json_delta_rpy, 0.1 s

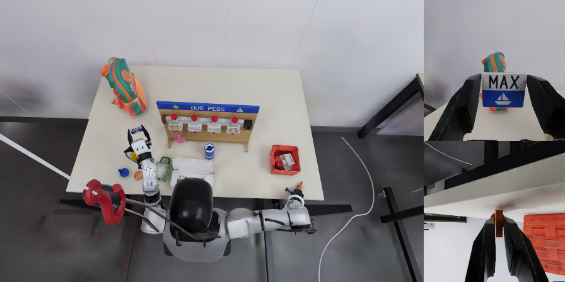R 195 -439 19, 67 -41 -62, 52 86 -1, 6. L 346 271 258, 88 41 23, 42 -91 0, 47. Camera -107 -45 1069, 46 1 -89, 4 -100 1

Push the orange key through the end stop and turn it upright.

{"right": {"rotation": {"roll": -0.1, "pitch": -0.1, "yaw": 0.0}, "grip": 0.00}, "left": {"grip": 0.03}}
